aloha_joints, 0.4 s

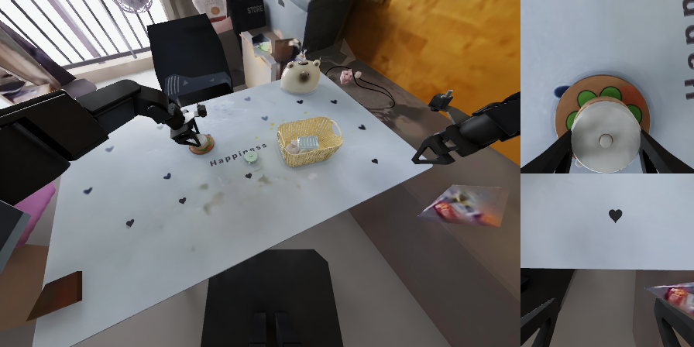R joints -70 80 88 -108 -82 -4 65, 466 -400 154, 15 7 -99, 42 -91 0, 81. L joints 62 -39 -74 53 47 -60 -40, 634 266 40, 8 -32 -94, -97 -23 0, 53. Torso joints 100. Base. Camera 217 24 502, 50 2 -87, -1 -100 -2
[1.086, -0.674, -1.292, 0.920, 0.825, -1.046, -0.705, 0.53, -1.227, 1.398, 1.535, -1.889, -1.437, -0.077, 1.133, 0.81, 0.100, 0.000, 0.000, 0.000]

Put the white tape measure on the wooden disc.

[1.084, -0.669, -1.283, 0.915, 0.823, -1.044, -0.705, 0.32, -1.227, 1.398, 1.535, -1.889, -1.437, -0.077, 1.133, 0.82, 0.100, 0.000, 0.000, 0.000]
